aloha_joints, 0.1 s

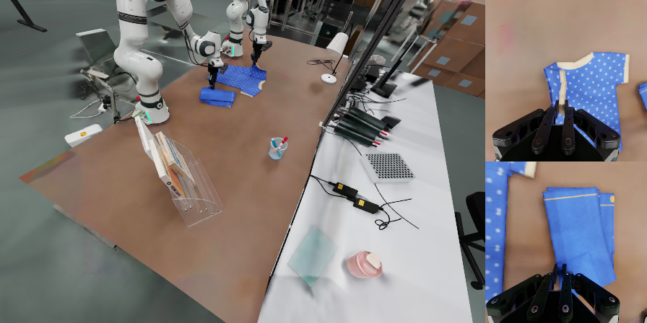R joints 90 17 -16 -138 3 146 58, 141 -91 37, 3 -16 -99, 26 -95 16, 16. L joints 1 -8 -44 -153 -12 146 -26, 314 263 127, 0 -1 -100, -11 -99 1, 12. Camera 857 -1154 869, -20 55 -81, 89 45 9
[0.022, -0.142, -0.761, -2.670, -0.206, 2.548, -0.453, 0.14, 1.577, 0.293, -0.278, -2.403, 0.052, 2.540, 1.007, 0.19]

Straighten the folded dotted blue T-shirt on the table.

[0.043, -0.007, -0.829, -2.558, -0.019, 2.533, -0.670, 0.00, 1.581, 0.234, -0.298, -2.435, 0.020, 2.529, 1.003, 0.00]
